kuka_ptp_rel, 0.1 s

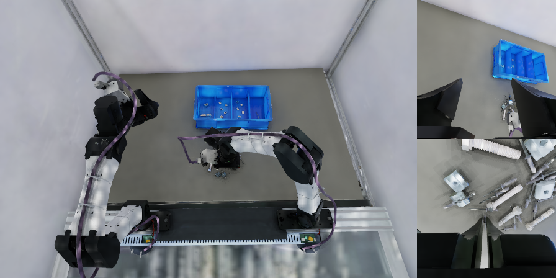R joints 52 113 74 -49 -1 -37, 216 -50 15, -1 6 -100, 100 0 -1, 5. L joints -2 56 59 -25 7 -23, 332 267 300, 92 -14 -37, 2 -92 39, 84. Camera -149 21 952, 47 3 -88, -1 -100 -4

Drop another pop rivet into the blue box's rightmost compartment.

R: PTP_REL {A1 -3.47, A2 -1.95, A3 2.05, A4 -2.20, A5 -0.71, A6 1.51}
R: GRIP(0.0)
